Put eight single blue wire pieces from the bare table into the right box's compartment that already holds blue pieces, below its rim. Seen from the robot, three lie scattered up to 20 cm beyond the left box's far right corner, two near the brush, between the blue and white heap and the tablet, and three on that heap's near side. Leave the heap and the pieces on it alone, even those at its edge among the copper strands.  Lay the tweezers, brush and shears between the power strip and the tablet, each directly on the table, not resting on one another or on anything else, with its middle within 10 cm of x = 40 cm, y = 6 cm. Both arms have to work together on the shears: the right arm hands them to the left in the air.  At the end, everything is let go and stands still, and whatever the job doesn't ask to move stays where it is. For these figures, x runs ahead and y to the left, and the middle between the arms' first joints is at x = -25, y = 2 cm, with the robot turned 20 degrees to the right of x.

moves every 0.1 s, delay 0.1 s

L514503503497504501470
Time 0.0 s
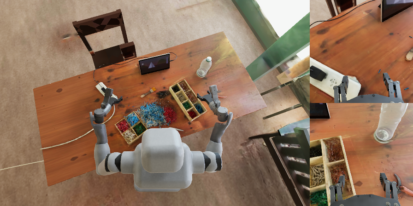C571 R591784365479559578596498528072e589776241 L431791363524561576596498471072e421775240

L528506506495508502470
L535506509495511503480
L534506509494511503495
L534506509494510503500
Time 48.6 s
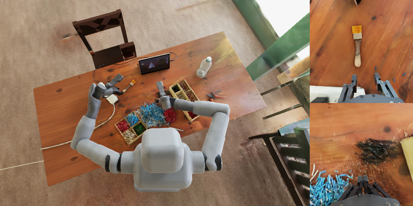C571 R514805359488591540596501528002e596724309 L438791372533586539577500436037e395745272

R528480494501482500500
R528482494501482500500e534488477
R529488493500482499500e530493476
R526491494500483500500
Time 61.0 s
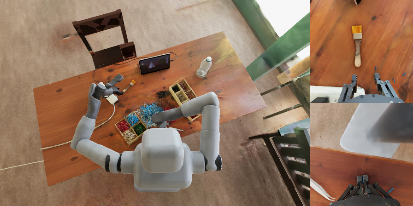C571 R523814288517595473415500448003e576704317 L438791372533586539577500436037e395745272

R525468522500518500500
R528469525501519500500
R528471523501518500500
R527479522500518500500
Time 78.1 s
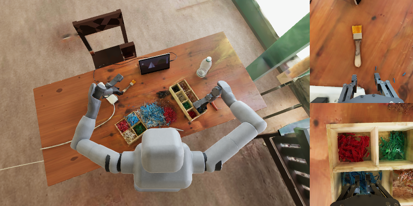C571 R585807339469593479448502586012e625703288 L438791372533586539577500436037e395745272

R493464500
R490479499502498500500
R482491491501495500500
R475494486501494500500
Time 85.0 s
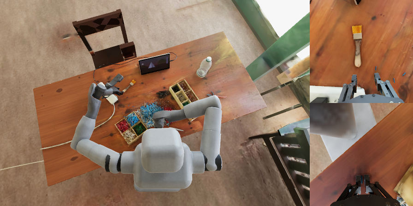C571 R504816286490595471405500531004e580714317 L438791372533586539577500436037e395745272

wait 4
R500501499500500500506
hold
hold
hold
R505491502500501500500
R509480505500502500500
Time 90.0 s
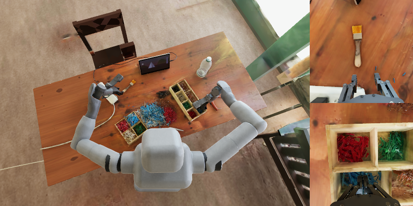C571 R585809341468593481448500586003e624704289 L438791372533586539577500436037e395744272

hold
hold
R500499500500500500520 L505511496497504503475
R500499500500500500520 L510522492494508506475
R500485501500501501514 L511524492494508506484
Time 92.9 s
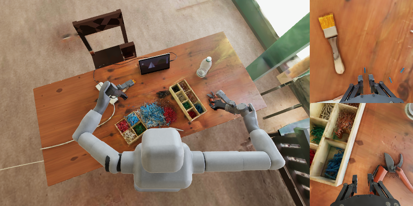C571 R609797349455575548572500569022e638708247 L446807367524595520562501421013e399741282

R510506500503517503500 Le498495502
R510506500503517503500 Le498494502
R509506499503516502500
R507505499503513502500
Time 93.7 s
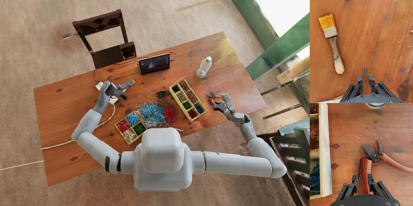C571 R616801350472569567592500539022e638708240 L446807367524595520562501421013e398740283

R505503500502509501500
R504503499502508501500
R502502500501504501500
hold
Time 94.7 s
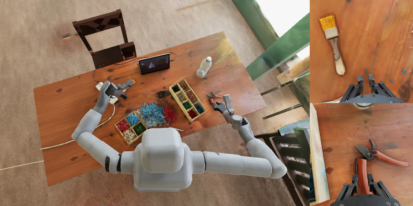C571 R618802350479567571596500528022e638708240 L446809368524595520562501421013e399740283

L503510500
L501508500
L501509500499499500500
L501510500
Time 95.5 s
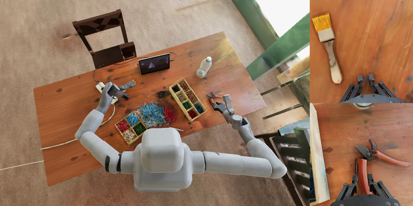C571 R618802350479567571596500528022e638708240 L448815369524595520562500422013e401743284

L500504499
L500502499e499496502
Le499496502
L499502499
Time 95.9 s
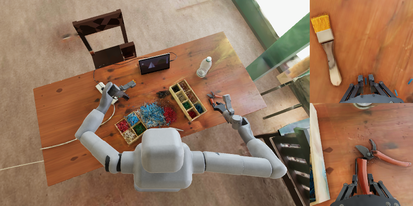C571 R618802350479567571596500528022e638708240 L448816369524595520562500422012e402743284

L499502499
L499502499
L499502499
L499501499
L499501499
L499501499
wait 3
L499502499
L499503499
L499502499
L499502499
L499502499
L499502499
L499502499
L499502499
L499502499
L499502499
L499502499
L499502499
L499502499
L499502499
L499502499
L499502499499500501495
L499502499499500501495
L499502500500500500495
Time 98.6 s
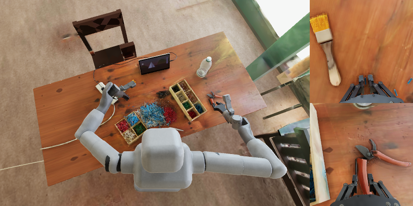C571 R618802350479567571596500528022e638708240 L448816368524595519562500421005e401742285

L499501501500500500495
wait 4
L500500501500500500506
hold
hold
hold
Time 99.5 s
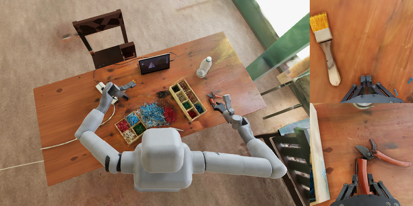C571 R618802350479567571596500528022e638708240 L448817368524595519562500421003e401742285

L505490500
L510479499501500499500
L528467496503502497500
L540461494504503495500
L545462494504504495500
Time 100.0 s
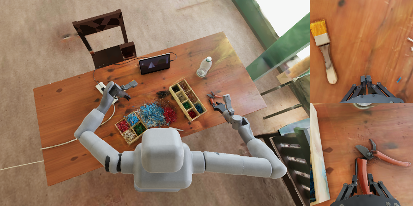C571 R618802350479567571596500528022e638708240 L456807366526595520561500421003e401741285

L544465494504503495500
L542472494504503495500
L535480495504503497500
L533488495504503497500
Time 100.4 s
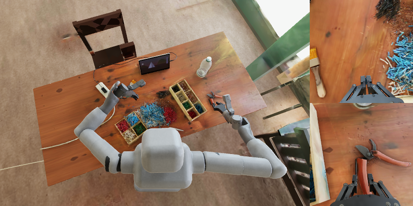C571 R618802350479567571596500528022e638708240 L471798364532592522559499419003e402739288

L536492494504503497500
L540495491502503496500
L539496491502504496500
L539495492503504495500
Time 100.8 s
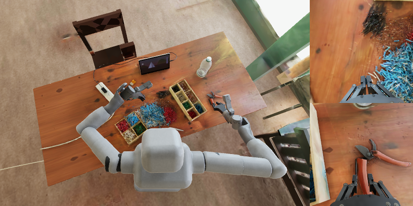C571 R618802350479567571596500528022e638708240 L486797362536590525556501417003e405739291

L540496490502503495500
L540496490502503495500
L540496491503503495500
L540496490502503495500e515505508
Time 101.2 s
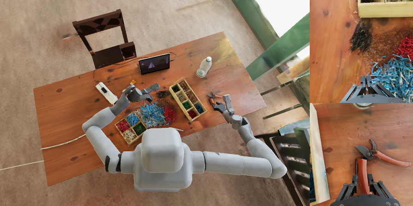C571 R618802350479567571596500528022e638708240 L498797360541587527554501416003e410743294

L540496489502503495500e514501510
L538495493503503496500
L539495491502503495500
L539496490502503495500
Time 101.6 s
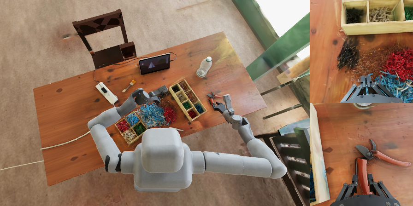C571 R618802350479567571596500528022e638708240 L513796357546584528551501414003e417746297

L538497491502502495500e517500510
L539496491502502495500e517496512
L536496493503503497500
L538496492502503496500
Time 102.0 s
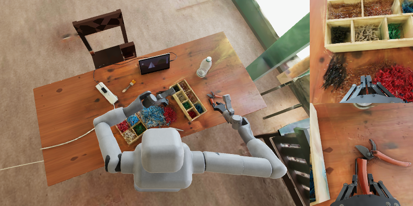C571 R618802350479567571596500528022e638708240 L528797353552580529549500413003e424748300

L538496492502502495500
L537497491502502495500e520499508
L537497491501503496500e520496510
L536496493502503496500
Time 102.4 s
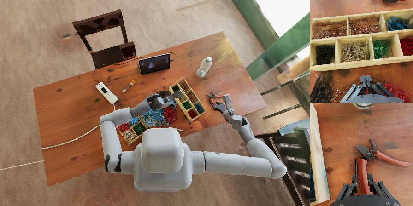C571 R618802350479567571596500528022e638708240 L545797350557576529546500411003e433750303

L538495493502502495500
L537497491502502496500
L538497491502502496500
L538497491501503495500e524499504
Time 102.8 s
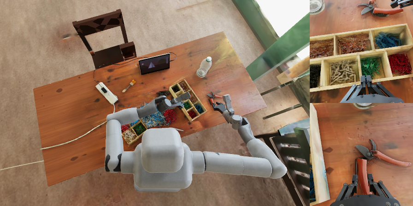C571 R618802350479567571596500528022e638708240 L558796348562573530544501410003e442750305

L537497491501503495500e524498504
L536496492502502496500
L537495491502502496500
L537496491501502496500
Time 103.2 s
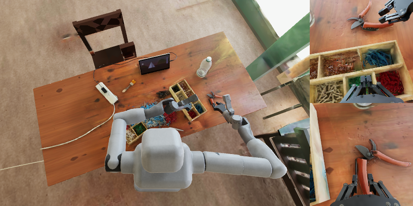C571 R618802350479567571596500528022e638708240 L574796345567568530540501409003e452751306

L535498491501502496500
L523497494501502497500
L517500495500502497500
L518502497
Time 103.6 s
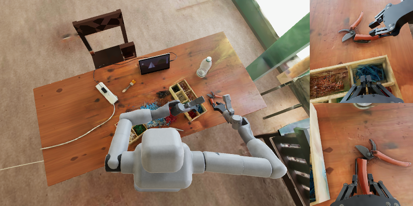C571 R618802350479567571596500528022e638708240 L583796343570565530538501408003e460751305

L514501496
L509503498
L507506500
L507507500
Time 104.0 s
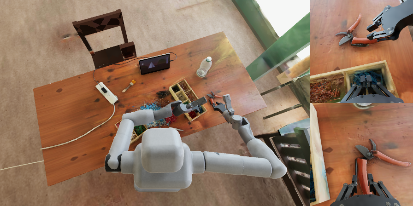C571 R618802350479567571596500528022e638708240 L587799343571564529538501407003e463751305

L506505499
L505503500
L506503499
L506503499
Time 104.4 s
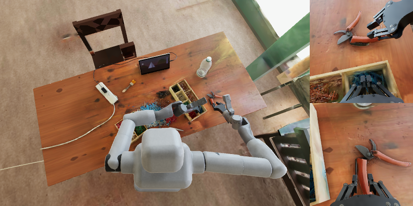C571 R618802350479567571596500528022e638708240 L589802344571564529538500408003e465751304

L506503499
L504500499
L503497499
L503496499
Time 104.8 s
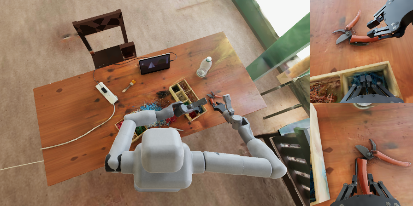C571 R618802350479567571596500528022e638708240 L590804344571564529538500408003e466752304

L503496499
L503496499
L503496499
L502497499
L501498500
L501498500
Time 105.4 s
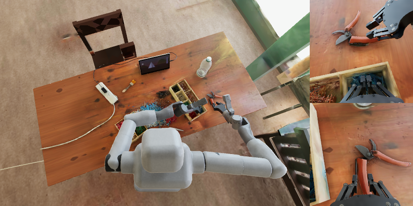C571 R618802350479567571596500528022e638708240 L590804344571564529538500407003e467752304

L501498500
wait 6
L500500499500500499514
L500500499500500499509
L499501500500500500505
L499502500
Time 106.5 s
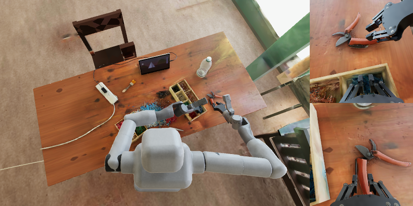C571 R618802350479567571596500528022e638708240 L591803343572563529538500407012e467752304

hold
hold
L495489501
L492476501500499501500
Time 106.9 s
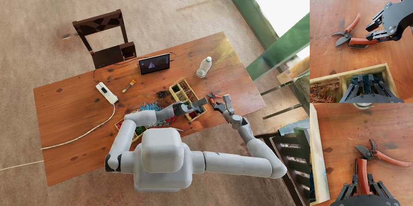C571 R618802350479567571596500528022e638708240 L590803343572564529538500407012e466752304

L484476503500498501500
L477485503500497502500
L468494505499496504500
L466497503498496503500
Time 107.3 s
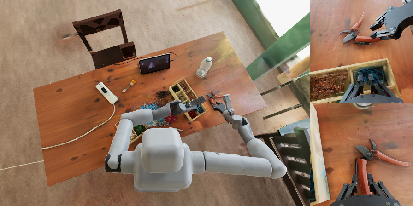C571 R618802350479567571596500528022e638708240 L581795344568567531541500409012e459752305

L464500503498495503500
L464501502498495504500
L465500502498495503500
L465500503499495503500
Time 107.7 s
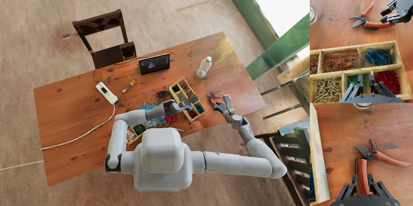C571 R618802350479567571596500528022e638708240 L568795345563570533547500412012e450753304

L464502503498496504500
L464501503498496504500e474496500
L463502504498495503500e473494500
L463502505499495503500
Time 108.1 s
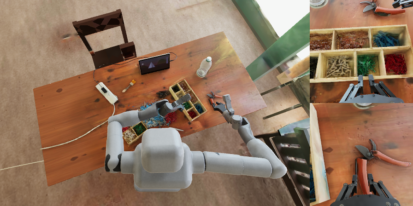C571 R618802350479567571596500528022e638708240 L553796345557575535553499415012e441754302

L464504504499495504500
L464505503498496504500
L464505502497496503500e473489498
L463504504498495503500e473486499
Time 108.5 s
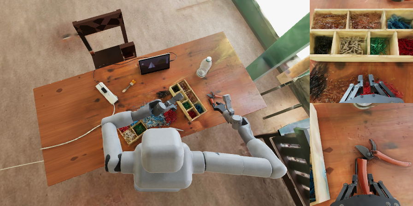C571 R618802350479567571596500528022e638708240 L539797346551578535558499418012e431753300

L463503506499495504500
L463504504498495504500
L463504504498495504500
L463505503498495504500e475484496
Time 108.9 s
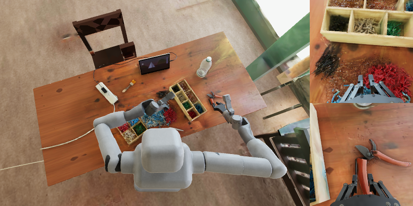C571 R618802350479567571596500528022e638708240 L522799347544582536564500423012e419748297

L464505503498496503500e475481497
L462504505499496504500
L463504503498495504500
L464504503497495504500
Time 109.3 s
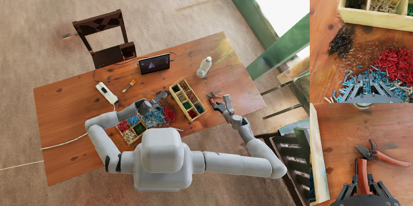C571 R618802350479567571596500528022e638708240 L509801347538585536568500427012e411743295

L463504504497495503500e479483492
L463504504497495503500e479481492
L462504504498496504500
L464504503498496503500
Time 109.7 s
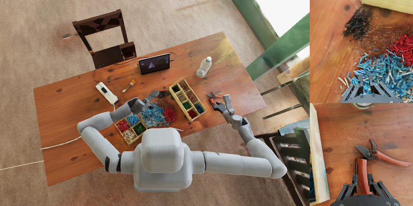C571 R618802350479567571596500528022e638708240 L494803348532588534573500432012e404738291

L463504503497495503500
L463504504497495503500
L463504504497495503500
L461504505497495504500e486483490
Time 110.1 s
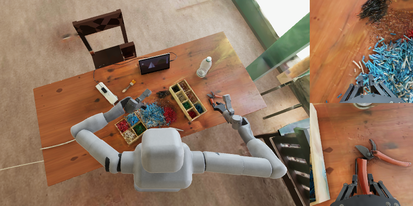C571 R618802350479567571596500528022e638708240 L478805348526591531578499437012e397733285

L462504505497495503500e487482491
L462504505498495503500
L476503504499496502500
L479503502498497502500
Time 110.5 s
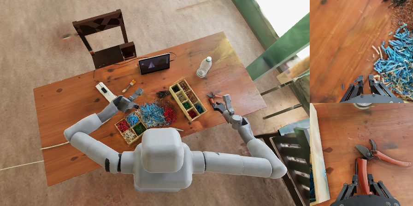C571 R618802350479567571596500528022e638708240 L466806349521593530581500442012e393728281

L477503502498497502500
L474503504498497502500
L485502502e496489499
L487501502499498502500e497489500
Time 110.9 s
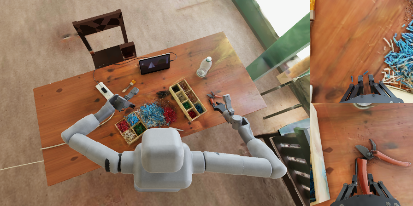C571 R618802350479567571596500528022e638708240 L459807349519594527583499444012e391727279

L487500502
L486501502500498501500
L488502501499498501500
L490502501
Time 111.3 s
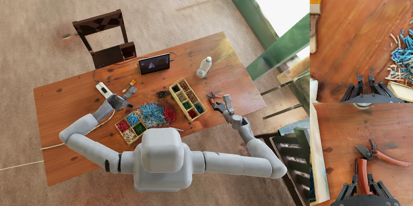C571 R618802350479567571596500528022e638708240 L454807350518595527584500446012e390724278

L490502501499498501500
L490501501e498491500
L490501501e498490500
L492500501
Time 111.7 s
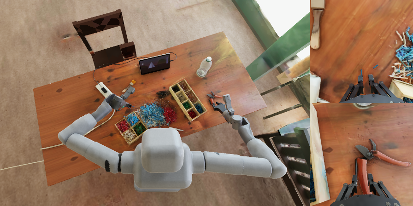C571 R618802350479567571596500528022e638708240 L452808350517595526585499447012e390722278

L495500501
L498500501
L498501501
L498501500
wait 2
L500507502500501501500
L500513504500502501500
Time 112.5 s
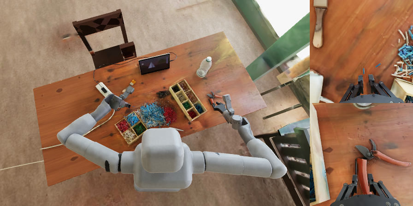C571 R618802350479567571596500528022e638708240 L450808350516595527585501447012e390722278

L502515504499503500500
L501509502
L500507500
L500508500
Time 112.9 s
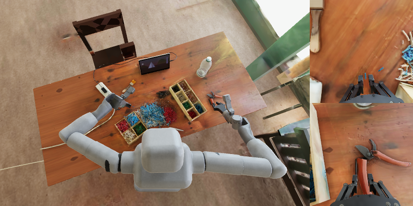C571 R618802350479567571596500528022e638708240 L451812352517595526583500444012e391722280

L500509500e502497505
L500509500e502496505
L500507501500501500500
L500507501
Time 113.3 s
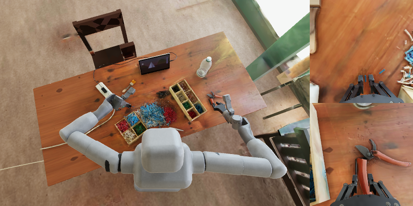C571 R618802350479567571596500528022e638708240 L451815352517595525583500444012e391722281

L500505501
L499503500
L499502499
L499502499
